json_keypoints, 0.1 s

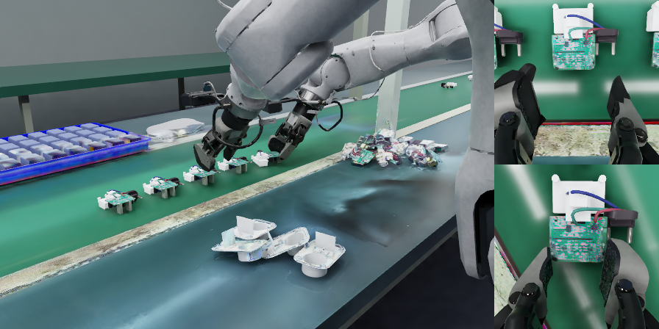R 555 -138 25, 24 49 -83, 90 -44 0, 45. L 547 94 64, 55 0 -83, -1 -100 0, 60. Camera -154 734 355, 65 -69 -31, -73 -69 0
{"right": {"points": [526.1, -197.5, 124.7, 526.1, -124.0, 24.6, 584.2, -152.3, 24.6]}, "left": {"points": [480.7, 94.2, 163.5, 546.7, 54.1, 63.4, 547.1, 134.3, 63.7]}}

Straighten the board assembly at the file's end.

{"right": {"points": [526.8, -196.3, 125.5, 534.2, -126.0, 25.5, 578.2, -148.0, 25.3]}, "left": {"points": [476.7, 95.3, 168.7, 542.8, 54.9, 68.5, 543.1, 136.0, 68.7]}}
